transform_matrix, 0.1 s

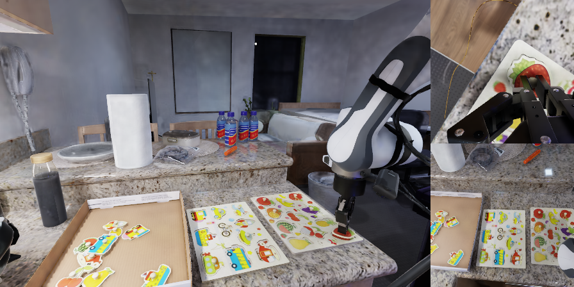R 316 -142 29, -2 -1 -100, -36 93 0, 12. Camera 10 421 413, 87 -43 -25, -44 -90 0
matrix: -0.932 -0.362 -0.021 0.316 -0.362 0.932 -0.010 -0.142 0.023 -0.002 -1.000 0.029; gripper: 0.012

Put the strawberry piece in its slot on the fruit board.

matrix: -0.935 -0.354 -0.008 0.318 -0.354 0.935 -0.006 -0.142 0.010 -0.002 -1.000 0.026; gripper: 0.000
